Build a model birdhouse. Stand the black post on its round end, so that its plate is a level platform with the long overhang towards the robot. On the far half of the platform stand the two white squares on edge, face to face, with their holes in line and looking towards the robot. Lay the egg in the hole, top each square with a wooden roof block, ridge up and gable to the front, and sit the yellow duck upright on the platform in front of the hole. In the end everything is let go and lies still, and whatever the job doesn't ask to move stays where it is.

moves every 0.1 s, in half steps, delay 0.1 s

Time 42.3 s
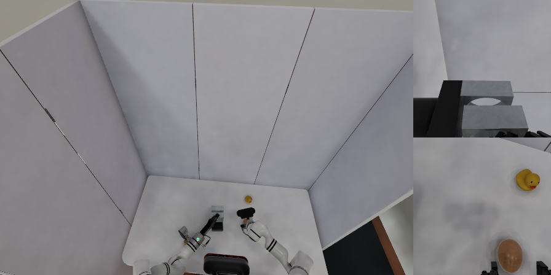C547 R564829367509591541598484513055e595754295 L517794370566498575497400500008e433756288

R494518515 L505502513
R495508509 L501500507
R495502507 L501500504
R494498505503500500460 L500500503500500500514
R495498504503500500460 L500500503500500500514
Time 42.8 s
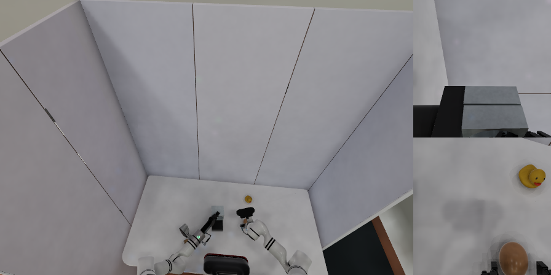C547 R563832369509590542598484513040e594754296 L518795372567497575497400499014e435756290

R496498501501498502460e505494506 L498500501500500500511
R498500501500500500464e506494508 L500500500
R498500501500500500464
R498500501500500500464
hold
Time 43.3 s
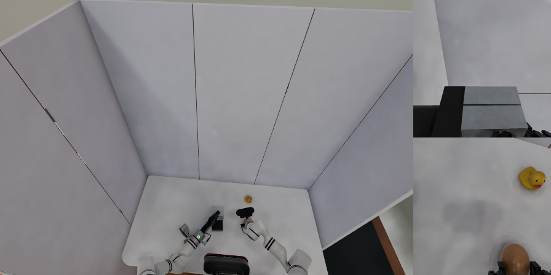C547 R563832369509590542598484513037e594753297 L518795372567497575497400499021e436756290

R500486500
R500474500
R502468503
R502470503
R502474503
R501480502
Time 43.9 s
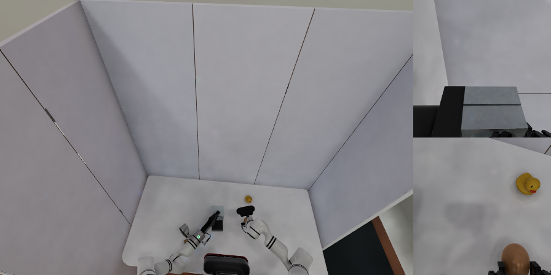C547 R563825368509590542598485513037e595752298 L518795372567497575497400499021e436756290

R503484500
R501486502
R502490503
R502490503
R501486502
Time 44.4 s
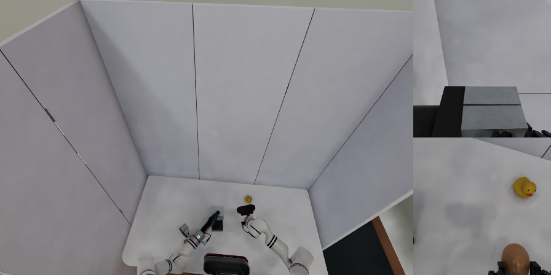C547 R563822368509591542598484513037e596751299 L518795372567497575497400499021e436756290

R500486503
R500492503
R502496503
hold
hold
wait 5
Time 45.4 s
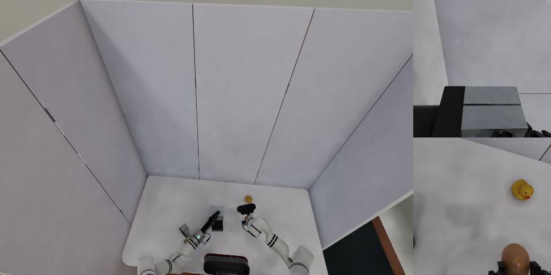C547 R563820369509590542598484513037e596751300 L518794372567497575496400499021e435756289

L498500494
L496500485
L492500471
L491500459
L482504461496498498500
L473506465492496493500
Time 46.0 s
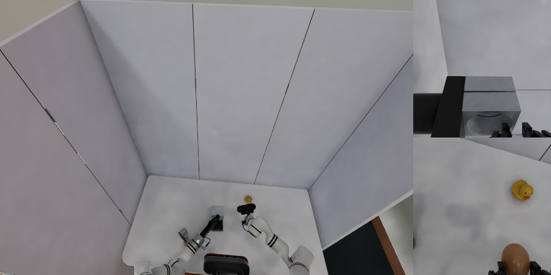C547 R563820369509590542598484513037e596751300 L516794364566497575496400500021e432756285

L457510475483492488500
L449514484476490483500e472496451
L448518485472488481521e474496447
L452518481471488482521
L460516478471486482512
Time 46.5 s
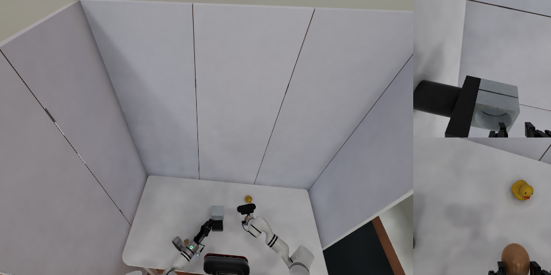C547 R563820369509590542598484513037e596751300 L504797359559505581477405522040e425755273

L465518474469486483500
L477518470469486483500
L481518469470486485500
L485516468470486485500
L487516470472486487500e507494431
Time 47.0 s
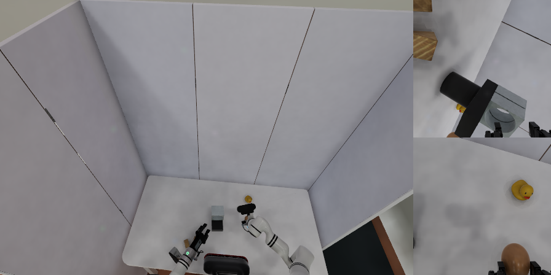C547 R563820369509590542598484513037e596751300 L500801352551518584462417541041e422752261

L488516471472484487500e516494426
L488516471472482487500
L486514475470482485500
L481516479470482485500
L478516484472480487500
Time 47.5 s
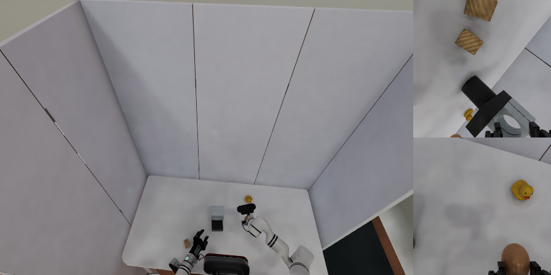C547 R563820369509590542598484513037e596751300 L496805345542534584446435553041e431750243

L475516487470480488500e611486398
L471516492469478486500e730476391
Re502500499 L480506498482482486500e667482440
Re502500499 L482514496492492499500e554492488
Re502500499 L496504498e494500499
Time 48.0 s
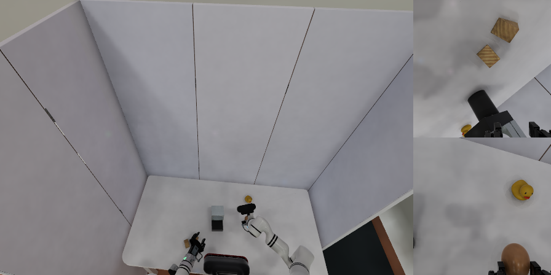C547 R563820369509590542598484513037e596751300 L491808343534546582434450556041e456747227

Re502500499 Le486502501
Re502500499 Le486502501
Re502500499 Le486500501
Re502500499 Le488500501
Re502500499 Le487500503
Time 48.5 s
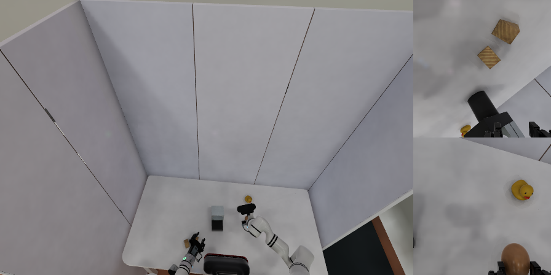C547 R563820369509590542598484513037e596751300 L491808343534546582434450556041e456747227

Re502500499 Le487502503
L486506498488490497500
Re502500499 L486506498488490497500e553494494
Re502500499 L490502503496494498500e496502501
Re502500499 Le476504501
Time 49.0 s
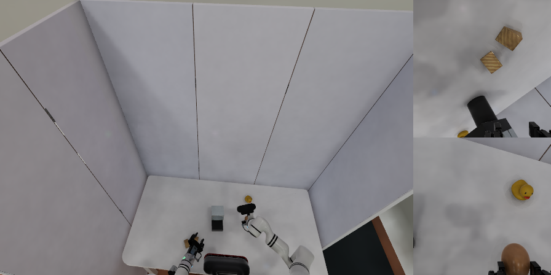C547 R563820369509590542598484513037e596751300 L490809343531550581431454556041e461746226

Re502500499 Le483502501
Re502500499 Le484502502
Re502500499 Le486502501
Re502500499 Le486502501
Re502500499 Le484502502
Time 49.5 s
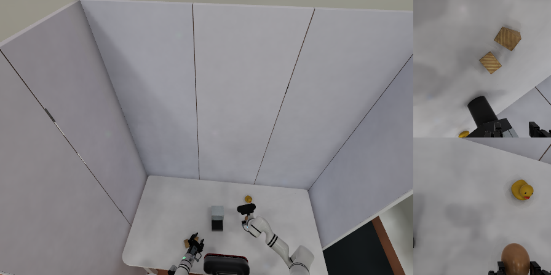C547 R563820369509590542598484513037e596751300 L490809343531550581431454556041e458747227

Re502500499 Le486502501
Re502500499 Le487502503
R485494497501500502490 L488506501488490494500
R485494497e493504501 L487506500489490496500e533500500
R490498497e496502501 L491500505496494498500e498502501
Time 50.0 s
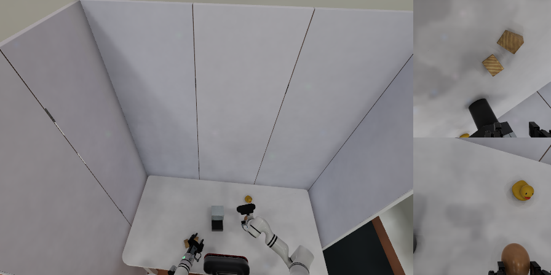C547 R561820368508590542598485513037e596751300 L488809343529553580428458555041e459747227

R502502499e500500500 Le484502502
Re500500500 Le486502501
Re500500500 Le484500500
Re500500500 Le484500500
Re500500500 Le486500501
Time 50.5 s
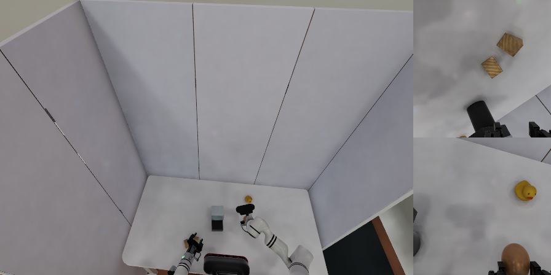C547 R561820368508590542598485513037e595751300 L488810343529554579428458555041e458747227

R488494497501502502490 L487506500489490496500
R488494497e491502502 L487506500489490496500e520502502
R490496497e496502501 L491502502495494497500e497502502
Re498500501 Le484502502
Re498500501 Le483502501
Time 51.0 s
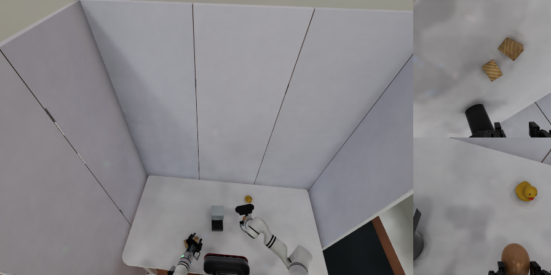C547 R560819368508590543598485512037e595751300 L487810343527557577424463554041e459747227

hold
hold
hold
hold
hold
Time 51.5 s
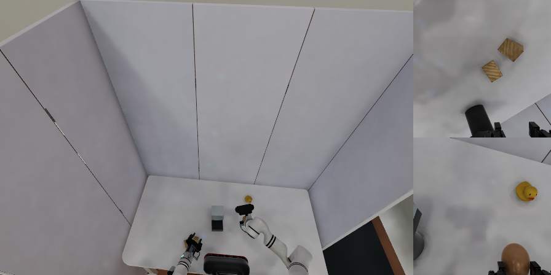C547 R560819368508590543598485512037e594751300 L486810343527557577425463554041e458748228

hold
hold
hold
R485494494 L490496500
R470486488502502503490 L480492500
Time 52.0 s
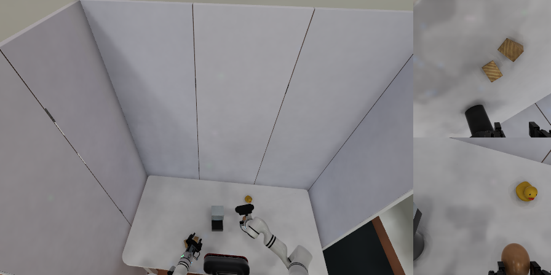C547 R558818367508590543598486511037e593752300 L485810344527557578424462554041e456747228

R450476485505502506490 L469490499
R444472480504504505490 L463488498
R450476485504502505490 L469490499
R449476484507502505490 L479494499
R450470478507504505490e474496515 L484496500
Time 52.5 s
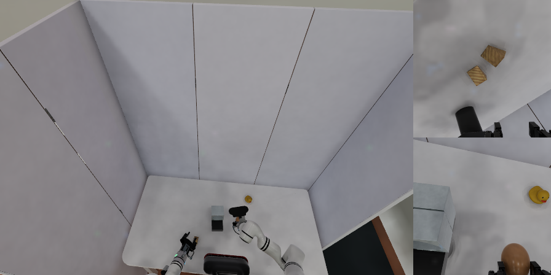C547 R547812364506588547599490507037e587753301 L478807344527557578424462554041e450747227

R444470478507502505490e476492521 L487496500e473496501
R453472476510502503490 L494500499e478498502
R450472465511502504490
R450474465511502504490
R446480476514502505490e464496513
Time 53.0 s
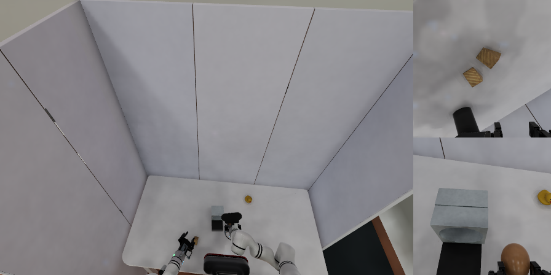C547 R533804356503584554600494504037e579754303 L477806344527557578424463554041e446747228

R444486483517502505490e464490518
R450488488517502502490
R472494494508502501490
R475500504507500502490e486488518
R477504513510502503490e489482524
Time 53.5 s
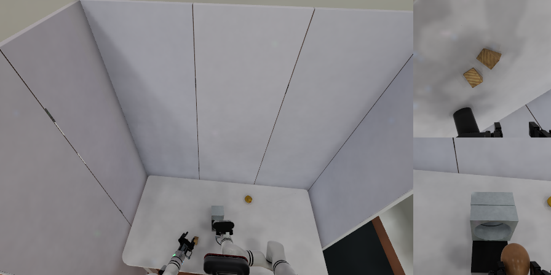C547 R522802353502578563600498499037e571753305 L477807344527557577424463554041e446747228

R474502513508498501490
R480500510506500501490
R483502508506500501490
R485502507e489482521
R487502505504500502490e491476527
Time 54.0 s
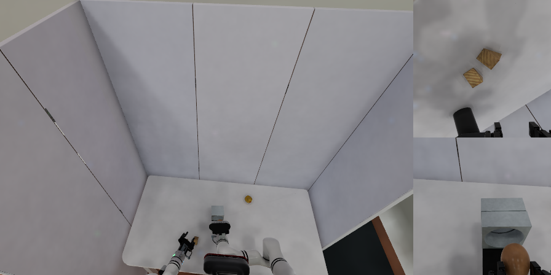C547 R518803356502574567600499499037e568751308 L477807344527557577424463554041e446747228

R490500510
R492502509504498499490
R491502507
R492502503e493486513
Re495486514
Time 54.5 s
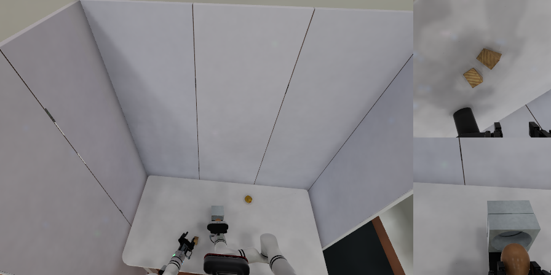C547 R515803357501573569600500499037e566748311 L477807344527557577424463554041e446747228

hold
hold
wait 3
R502504509504502499490
R502506516508502501490
R498504520508500501490
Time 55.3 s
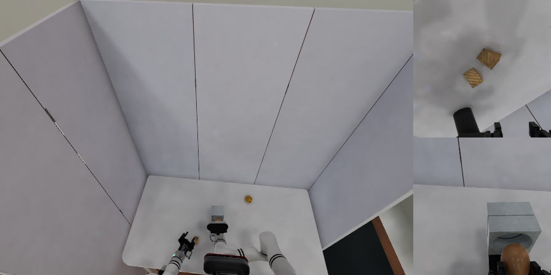C547 R515804360501570572600499499037e566746312 L477807344527557577424463554041e446747228

R500506523508500501490e501484514
R502504522508500501490e501482517
R498500514
R499498511
R499498511
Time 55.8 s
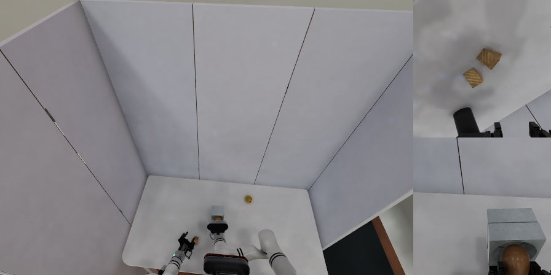C547 R516805363501567575600500499037e566744314 L477807344527557577424463554041e446747228

R501500514501498502490
R499500511e501484514
R500500510e498484514
R497498512
R501500507502500499514
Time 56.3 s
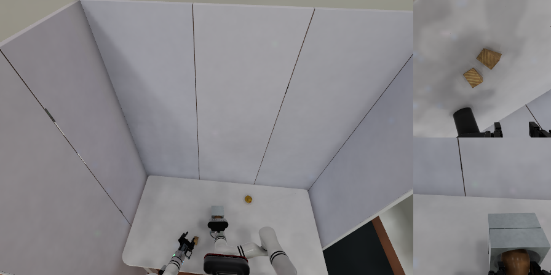C547 R516805366500566575600500500037e567742316 L477807344527557577424463554041e446747228

R500498503500500500505
hold
hold
hold
hold
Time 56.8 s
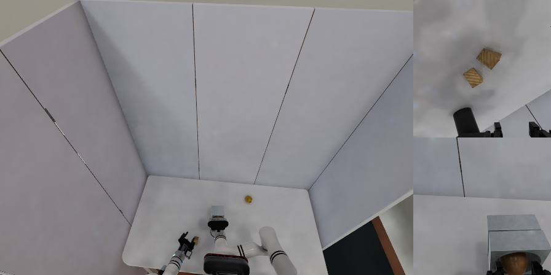C547 R516805367500566575600500500042e567742316 L477807344527557577424463554041e445747228

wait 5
R500500497 L500500500501506504500
R499500493 L500502500503510508500
R500498487 L502504499504518515500
R499498483497498500500 L503506498503524520500
R501498482 L502504499503526523500
R504498482496500501500 L502504499503526523500
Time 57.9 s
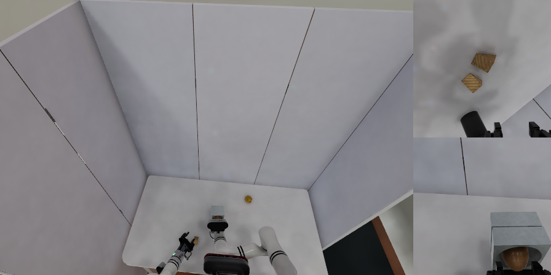C547 R515804363499567574600501501042e566742316 L477808343532560573443450565041e436747232

R505500481e498490507 L503506500504526522500
R506500482497502500500e496490508 L503506500504528522500
R512496486496500498500 L503508498503528523500
R520498487 L503506498504528525500e477502523
R539502495499500498500 L504506499504528525500e480502523
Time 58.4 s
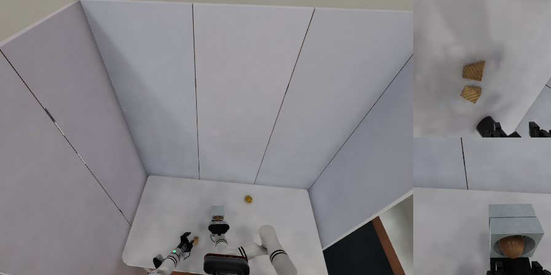C547 R517803359498570572600501502042e569741317 L478810343536564568471439573041e427747238

R553504496 L504506499503524520500
R557504501497500500500 L504504499504526522500
R556506504 L503506498503528523500
R555508508499500498521 L502504499503528523500
R551508511499500498521e562506482 L502506499503528523500
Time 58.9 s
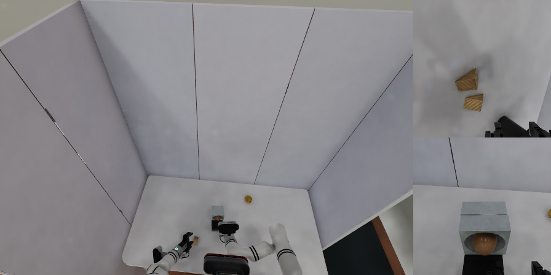C547 R529804359498571571600500503049e581739318 L479811343538570561501434575041e420747246

R550508515498500501512e564508478 L504506499503526523500e486502531
R548512516 L504506499506526523500e492504529
R546512523499500498500 L506504501504526522500
R540514525 L503504498503528523500
R538516529e545498480 L503504500504528522500
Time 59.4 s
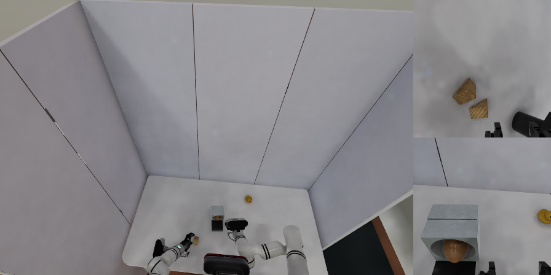C547 R540807364497571570600501504061e594738315 L480813342537576554534435568041e415747256

R536516530497500500500e543500477 L502506499504528522500
R536516533 L502506499504526525500e497504535
R536516536 L502506499504526525500e502506534
R531516537497500500500 L507504499503526520500
R528518536 L504506499502528522500
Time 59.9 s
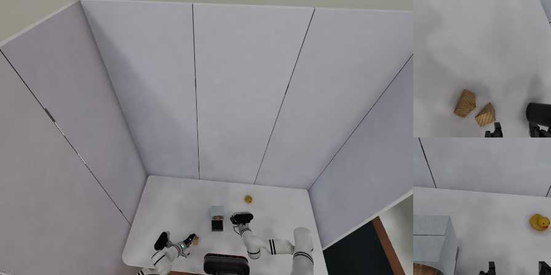C547 R548811373497573569600500505061e601735313 L480815342533581548562443554041e413746266

R527516537e518496491 L503506498503528523500
R526514536e515498490 L502506499504526522500e504502538
R529518533498500501500 L502506499504526522500
R529516533 L504506499503526523500
R529514533 L504506499503528523500
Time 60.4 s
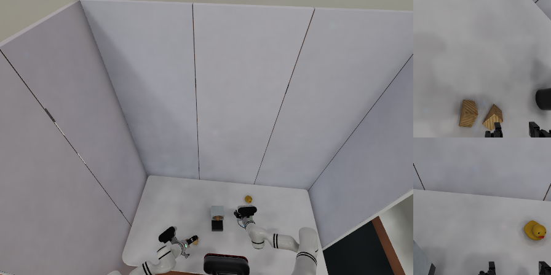C547 R555815383496573568600500505061e605733312 L480816341526586543584457534041e413745278

R526514533 L506504501504528522500
R527514535497500500500 L503506500504526522500
R526512533 L503506500504526525500
R527510535 L504504499503528523500
R527514532 L506504498504528522500
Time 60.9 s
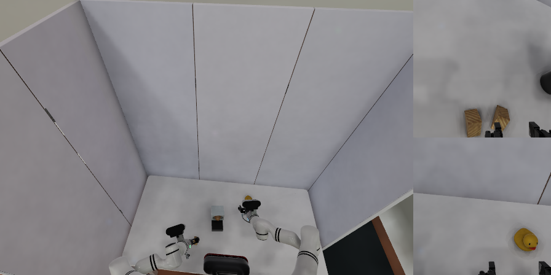C547 R562818392496574567600500505061e606730313 L481818341519589541596476510041e416745289

R529514531 L503506498503526523500
R525512526 L504506499503524520500
R516508518 L504502499503516513500
R513506513 L502502499500512510500e509488528
R513508513 L503502500500512510500e509486531
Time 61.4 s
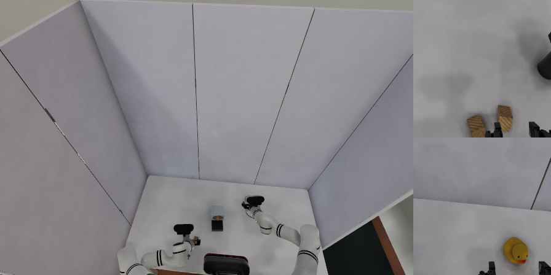C547 R568821399496574567600500505061e605729314 L482819341512591540599491491041e420744297

R514508512 L500502500503512510500
R510506510 L500504497502508509500
R505506506 L502502499499506506500
R505504506 L503500500501506504500e505488519
R505506506 L502502499501506504500e503488520
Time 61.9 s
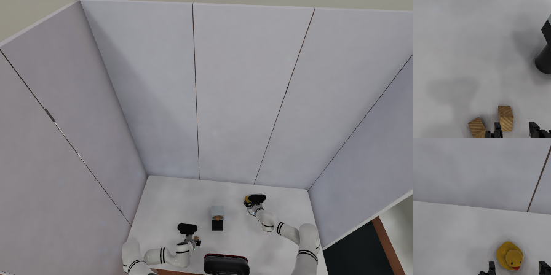C547 R571822402496574567600500505061e605729315 L482820341509591540599498484041e422742303

R508506507 L500502500501506504500
R507506505 L500500500501504504500
R501504502
hold
hold
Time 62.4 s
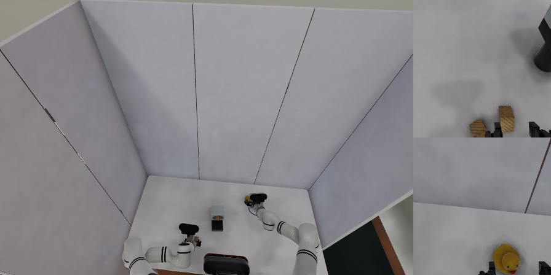C547 R573822403496574567600500505061e604729315 L482820341507591541598500481041e423741305

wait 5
L501514504
L502526509
L504540512
L507550515
L505548513e509498511
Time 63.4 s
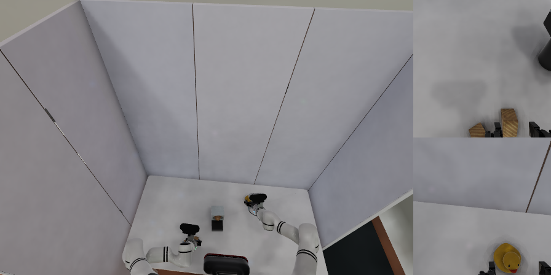C547 R572823403496574567600500505061e604729315 L482827344507591541598501481041e425742304

L505540513e510494515
L505528513
L505522509
L507512505
L502504503
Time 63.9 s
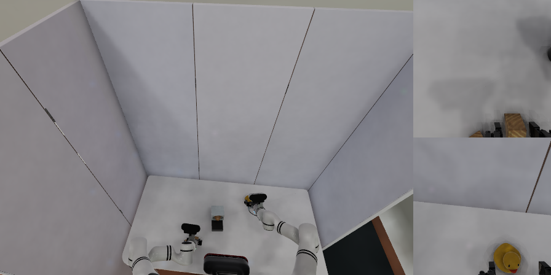C547 R572823403496574567600500505061e604729315 L483835347507591541598501481041e427743306

L503500500499502498460
L503500500499502498460
L498500501500500500473
L500500500500498500477
L500500500500500500477
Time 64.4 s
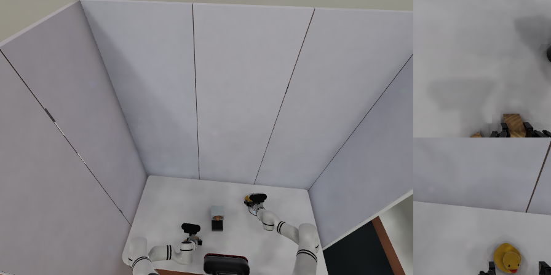C547 R572823403496574567600500505061e604729315 L483835347507591540598501481024e427742306

L501500502499500498477
L500486500
L498474501
L500456500
L498446501
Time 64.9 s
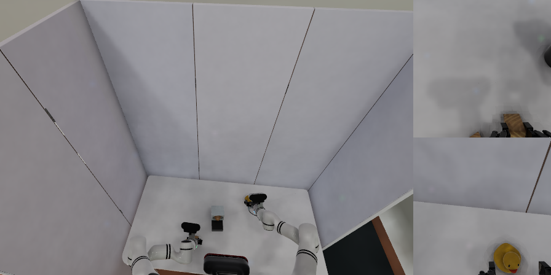C547 R572823403496574567600500505061e604729315 L483830346508591540598500481024e426740307

L498458501e497472525
L497476500e499478521
L497490500
hold
hold
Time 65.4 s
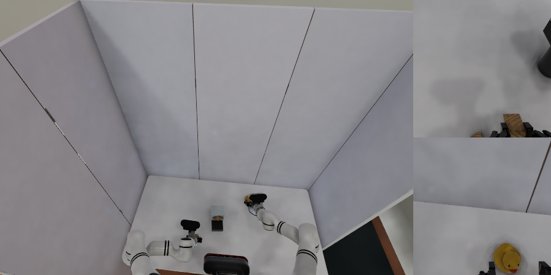C547 R572823403496574567600500505061e602730315 L483824347508591540598500481024e424735312

hold
R499510508499504498500 L504490505500506500490
R498522514499510498500 L507482509500512500490
R489534521498514501500 L515466519500524500490
R488544527498516501500 L519454524500532500490
R484540528498508501500 L519444528502534499490
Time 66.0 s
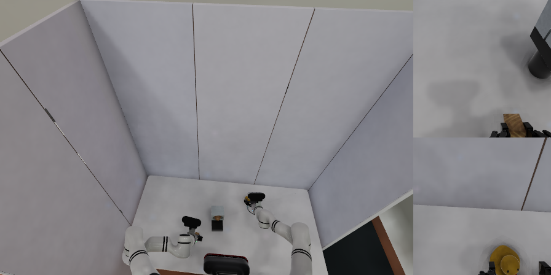C547 R574829408505574567600499494061e595733317 L486817350514591538594501465024e423728315

R480536523 L518444526500534500490
R488526520e450524498 L517442528500534500490
R487520513 L517442528502534499490
R491514505 L514442527502532499490
R491504502 L517442528500532500490
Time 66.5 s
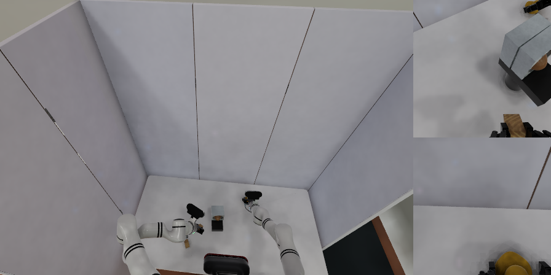C547 R572836412504575566600499494061e583739318 L490803356525591531576501436024e420711320

R496500501501502502460 L519444528500534500490
R500500500501502502460 L522446528500534500490
R502502499500500500460 L523452530499532498490
R502502499500500500461 L529454531499532498490
R503500500500500500461 L535462531499530498490
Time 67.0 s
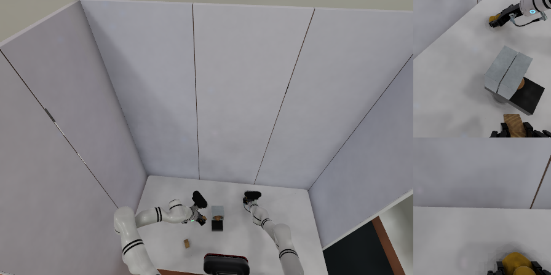C547 R572835413504575567600500494040e581739318 L497789364534592521548502412023e424699324

R502502499500500500461 L539468530499532498490
L543478529497534500490
L549482530497532500490
R500486500 L556488532497532500490
R500474500 L556492532497534500490
